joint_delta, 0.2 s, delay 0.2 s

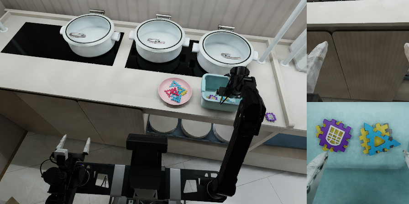R joints -8 125 -110 52 1 -2, 451 -386 75, 35 -3 -93, -8 -100 1, 99. L joints -1 2 1 -1 -1 2, 134 330 112, 100 -1 -6, -1 -100 -6, 99. Camera -120 -27 894, 52 3 -85, 8 -100 1

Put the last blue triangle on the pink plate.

R498519495501503499501
